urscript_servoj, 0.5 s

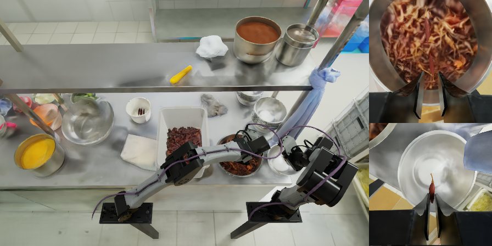R joints -41 84 31 -20 -28 -79, 223 -427 121, 50 19 -84, 62 -76 20, 9. L joints -68 146 122 -44 -23 -43, 244 -198 119, 49 -18 -86, -35 -94 -1, 23. Camera -171 48 1087, 54 1 -84, 0 -100 -2
servoj([-0.7129, 1.4685, 0.5369, -0.3420, -0.4974, -1.3712]) # right
rq_move(230) # right
servoj([-1.1878, 2.5564, 2.1266, -0.7604, -0.3960, -0.7534]) # left
rq_move(187) # left

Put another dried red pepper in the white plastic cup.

rq_move(237) # right
servoj([-1.1904, 2.6156, 2.0768, -0.6414, -0.4042, -0.7531]) # left
rq_move(186) # left
